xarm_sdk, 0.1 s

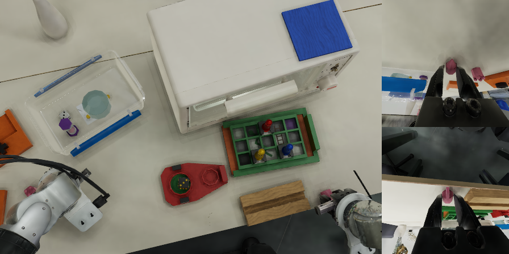R 169 -253 17, 37 5 -93, -14 99 0, 18. L 302 230 15, 34 18 -92, -48 87 0, 18. Camera 142 16 819, 25 -5 -97, -21 -98 0
right.set_servo_cartesian([168.8, -252.9, 17.4, 179.8, 21.8, -172.0])
right.set_gripper_position(191)
left.set_servo_cartesian([302.0, 229.9, 15.4, -179.9, 22.6, -151.0])
left.set_gripper_position(190)

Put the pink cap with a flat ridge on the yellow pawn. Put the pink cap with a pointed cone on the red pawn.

right.set_servo_cartesian([168.9, -252.7, 17.5, 179.9, 21.8, -172.0])
right.set_gripper_position(0)
left.set_servo_cartesian([302.0, 229.9, 15.4, -179.9, 22.7, -151.1])
left.set_gripper_position(0)
